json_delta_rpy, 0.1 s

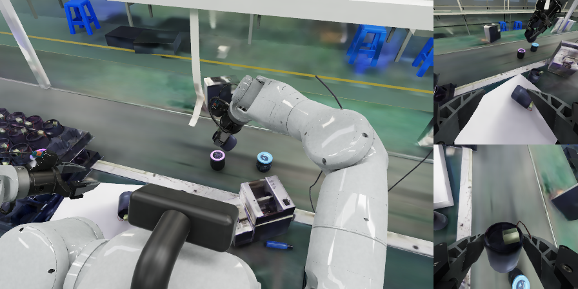R 567 103 180, 25 44 -86, 97 -12 22, 62. L 257 403 206, 74 -33 -58, -39 -92 2, 79. Camera -87 -88 774, 70 22 -68, 31 -95 0

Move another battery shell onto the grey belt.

{"right": {"position": {"x": -2.7, "y": 41.5, "z": -16.2}, "rotation": {"roll": 6.4, "pitch": -1.4, "yaw": -0.1}, "grip": 0.26}}
